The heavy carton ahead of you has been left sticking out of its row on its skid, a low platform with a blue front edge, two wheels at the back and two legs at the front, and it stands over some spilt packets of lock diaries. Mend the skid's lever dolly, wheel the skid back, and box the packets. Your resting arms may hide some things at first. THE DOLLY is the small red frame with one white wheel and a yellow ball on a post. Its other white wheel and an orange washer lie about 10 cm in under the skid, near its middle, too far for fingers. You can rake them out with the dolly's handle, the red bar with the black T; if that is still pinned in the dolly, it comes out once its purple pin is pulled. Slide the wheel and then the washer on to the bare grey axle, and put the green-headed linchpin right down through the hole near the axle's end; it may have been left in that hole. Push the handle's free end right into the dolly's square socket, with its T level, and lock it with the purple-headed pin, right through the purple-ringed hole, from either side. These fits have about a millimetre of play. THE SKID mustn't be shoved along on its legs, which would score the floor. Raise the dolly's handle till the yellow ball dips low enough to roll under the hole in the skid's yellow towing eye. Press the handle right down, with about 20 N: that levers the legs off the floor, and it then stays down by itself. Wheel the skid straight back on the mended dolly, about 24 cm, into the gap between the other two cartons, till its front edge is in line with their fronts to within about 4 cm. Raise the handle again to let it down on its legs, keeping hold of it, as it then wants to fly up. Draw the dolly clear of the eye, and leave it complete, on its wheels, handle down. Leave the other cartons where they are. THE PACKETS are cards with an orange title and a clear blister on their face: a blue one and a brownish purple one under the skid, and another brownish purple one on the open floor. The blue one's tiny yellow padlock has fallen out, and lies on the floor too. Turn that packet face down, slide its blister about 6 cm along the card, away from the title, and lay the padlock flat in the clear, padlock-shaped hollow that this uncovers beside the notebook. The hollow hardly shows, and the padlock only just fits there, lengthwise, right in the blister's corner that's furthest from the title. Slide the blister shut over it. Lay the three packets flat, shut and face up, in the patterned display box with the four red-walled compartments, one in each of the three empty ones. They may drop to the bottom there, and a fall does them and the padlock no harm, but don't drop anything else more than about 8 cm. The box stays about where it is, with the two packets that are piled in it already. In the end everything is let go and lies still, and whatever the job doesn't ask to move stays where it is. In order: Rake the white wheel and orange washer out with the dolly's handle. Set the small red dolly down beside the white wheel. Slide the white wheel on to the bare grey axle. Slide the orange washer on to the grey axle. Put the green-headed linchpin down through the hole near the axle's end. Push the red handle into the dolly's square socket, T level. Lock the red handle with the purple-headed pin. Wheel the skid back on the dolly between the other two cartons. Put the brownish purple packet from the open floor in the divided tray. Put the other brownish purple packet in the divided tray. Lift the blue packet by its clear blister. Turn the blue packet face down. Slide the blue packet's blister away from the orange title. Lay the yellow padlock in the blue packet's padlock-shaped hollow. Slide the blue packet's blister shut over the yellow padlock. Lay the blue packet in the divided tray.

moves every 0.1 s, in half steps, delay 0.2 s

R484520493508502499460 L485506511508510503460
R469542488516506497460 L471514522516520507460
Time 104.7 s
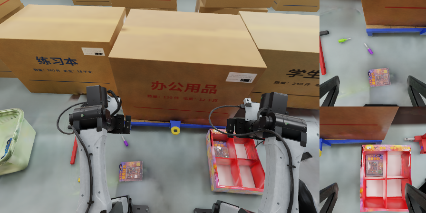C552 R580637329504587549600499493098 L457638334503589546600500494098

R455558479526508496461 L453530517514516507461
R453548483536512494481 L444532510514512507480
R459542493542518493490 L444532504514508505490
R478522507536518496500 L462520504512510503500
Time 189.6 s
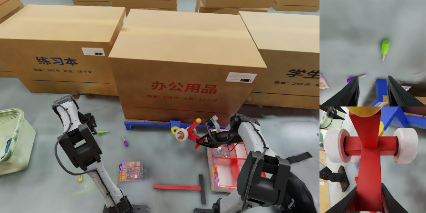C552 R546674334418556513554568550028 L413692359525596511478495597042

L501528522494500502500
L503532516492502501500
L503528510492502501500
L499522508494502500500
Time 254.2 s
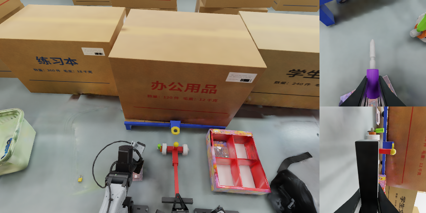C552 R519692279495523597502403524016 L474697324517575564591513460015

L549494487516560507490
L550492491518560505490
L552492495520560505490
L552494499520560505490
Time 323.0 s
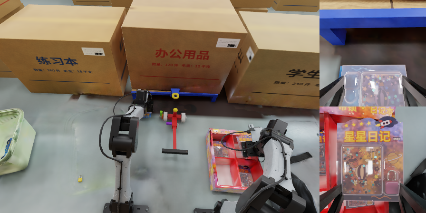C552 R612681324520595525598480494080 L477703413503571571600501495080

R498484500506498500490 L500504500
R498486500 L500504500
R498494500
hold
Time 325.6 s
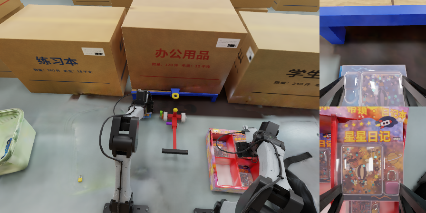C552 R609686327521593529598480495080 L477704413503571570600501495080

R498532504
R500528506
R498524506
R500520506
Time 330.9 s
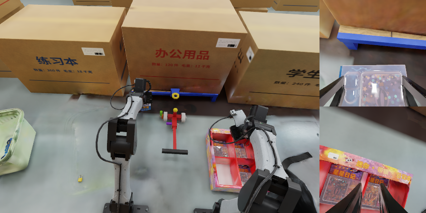C552 R596676350508586550595478522027 L474684413498574567600497507080

R451498579522462503500 L431456486510456493490
R447496580524460500500 L429456483509454491490
R451496573522464501500 L435456480510456493490
R445494576522462501500 L430460472508454494490
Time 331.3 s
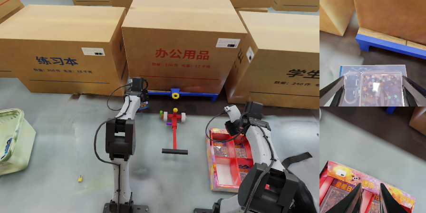C552 R590675359500582557591477534027 L468683413489574567597494522080

R441494576524462500500 L428462467508452494490
R446496568522464501500 L434466466506456494490
R440496566524462500500 L431472458506454494490
R436494568524462500500 L429476450504452496490
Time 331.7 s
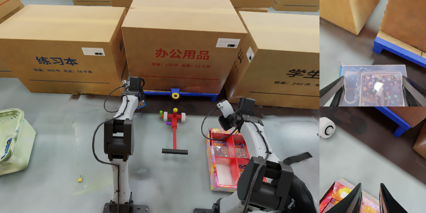C552 R582674369490576564584473546027 L460682412479573565591490540080

R440494562522464501500 L435480450502456496490
R432494560524462502500 L432478444502452498490
R428494559526460502500 L428478436502450498490
R435496552524464500500 L434478438502454498490
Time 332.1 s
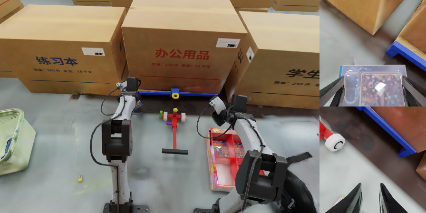C552 R573673377479570568576468556027 L453682408470573561582488556080

R429494553524462500500 L431478430500452500490
R425492551526460500500 L429478424500450502490
R435494544524466502500 L437480426500456502490
R426496541526462502500 L436482416498452504490
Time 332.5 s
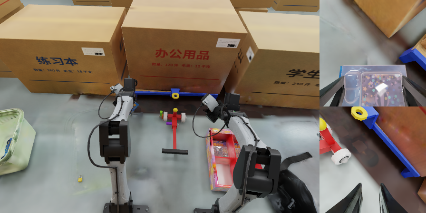C552 R563672383468564570566462565027 L445682402460574554570487571080

R420498539526460502500 L434482408496450504490
R430498535524466500500 L440480416496456506490
R424496533526464500500 L440480406497454508490
R422496529528462502500 L439478398495454508490
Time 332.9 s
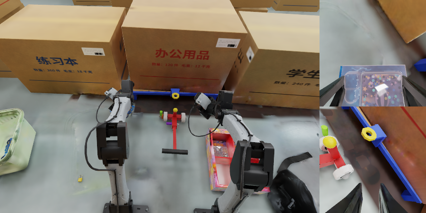C552 R550671389454555570554455571027 L437682393450575542553488584080

R430496529526466502500 L446480401495458508490
R427500523524466502500 L445476395493458510490
R425498519524464500500 L445478389491456513490
R425498519526464500500 L449478385491458515490
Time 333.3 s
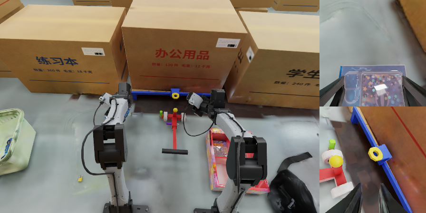C552 R539669392444548568543447573027 L431681383442575532538490592080

R421500515526464502500 L448478379489458515490
R420504509526462502500 L450476375487458517490
R426506507526466502500 L452474383487462517490
R420504505528462502500 L464478410491472513490
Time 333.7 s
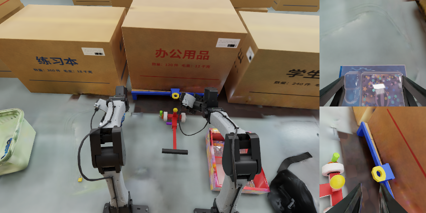C552 R528668394433540563532440573027 L426680370436574518522495597080

R412504502530460504500 L476480437493482510490
R428504501526466502500 L483482457495490508490
R423506493528464502500 L486484463495492508490
R421506489530462504500 L486484463495492508490
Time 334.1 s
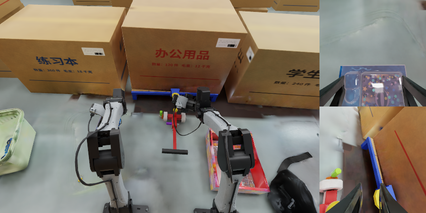C552 R515668394423533555521431570027 L423679364433573512514497599080

R435508492526468504500 L486484463495492508490
R429512487526466504500 L486484463495494508490
R425514481528464504500 L486484465495494508490
R437512484526468502500 L486484469494494506490
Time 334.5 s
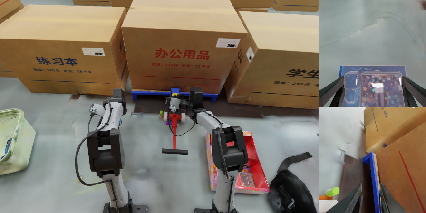C552 R506667392416526547513425564027 L423679364432573511513497599080

R428514477526466504500 L489488481496496506490
R426516473528464504500 L493496488
R440516478524470504500 L500502496
R434522470526466504500
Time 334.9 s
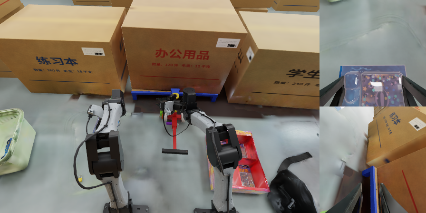C552 R495666389409520537505418557027 L421677360430571508511499599080

R432524464528464506500
R444522472524470504500
R439526462526468506500
R437526456528466506500
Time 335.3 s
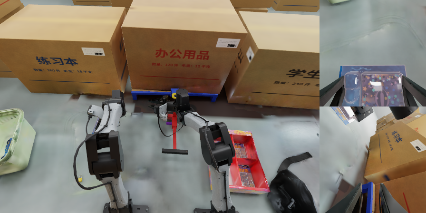C552 R483667384403513523499411545027 L421677359429570507511500599080

R450524465526470506500
R445530457526468506500
R445532451529466508500
R455532461524472506500
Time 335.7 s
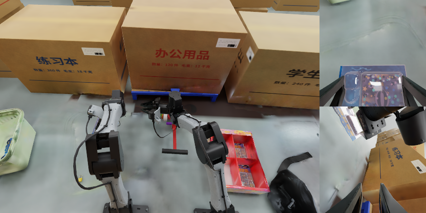C552 R475667379401508511496406535027 L421677359429570507511500599080

R451536453524470506500
R449536447529468508500
R459534455524472506500
R457540453522472507500
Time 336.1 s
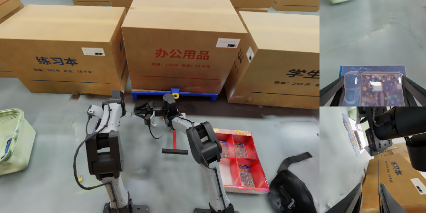C552 R466669372400504497495403523027 L421677359429570507511500599080

R459542455520474507500
R461542458520476507500
R474540468514482503500
R480542475512484501500
